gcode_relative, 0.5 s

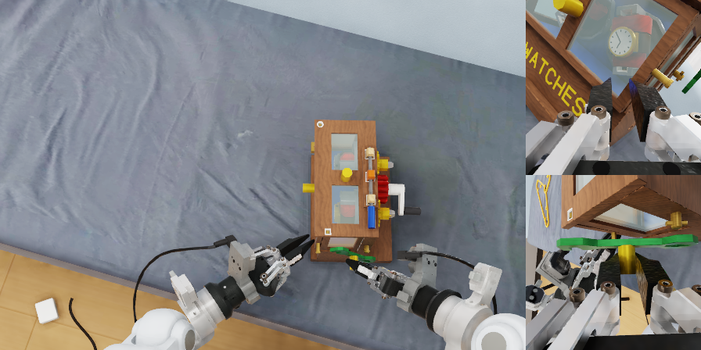R 385 -9 166, 32 77 -56, 16 -62 -77, 13. L 414 74 111, 77 -64 -1, -55 -67 50, 15. Camera 85 59 1417, 31 9 -95, 27 -96 0

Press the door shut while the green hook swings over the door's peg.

T1 G91 G1 X1.8 Y1.4 Z-0.6 A0.0 B0.0 C0.0 S0.0
T2 G91 G1 X-0.6 Y0.2 Z-0.6 A0.0 B0.0 C0.0 S15.4
